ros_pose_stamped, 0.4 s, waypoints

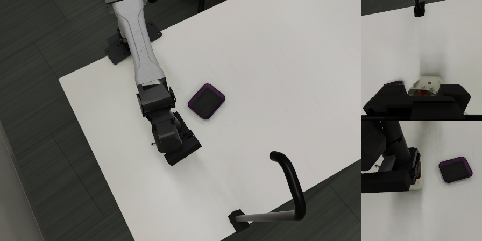R 362 -79 85, 36 17 -92, -7 -97 -21, 25. Camera 569 -225 1041, -23 18 -96, 59 81 1
pose: {position: {x: 0.3615, y: -0.0789, z: 0.0850}, orientation: {x: -0.977, y: 0.056, z: -0.179, w: 0.097}}
gripper: {position: 0.0248}

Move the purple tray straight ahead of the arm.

pose: {position: {x: 0.3705, y: -0.0802, z: 0.1418}, orientation: {x: -0.973, y: 0.051, z: -0.205, w: 0.089}}
gripper: {position: 0.0238}
